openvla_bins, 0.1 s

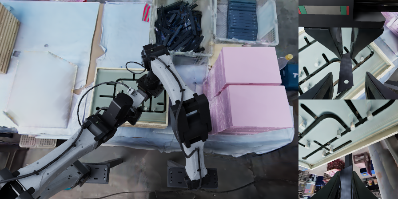R -19 -9 761, -29 58 77, 76 62 -19, 16. L -47 21 724, 44 -29 85, 78 60 -19, 43. Camera 1006, -1 -28 -96

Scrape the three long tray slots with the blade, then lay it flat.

128 128 128 128 128 128 0 128 128 128 128 128 128 110
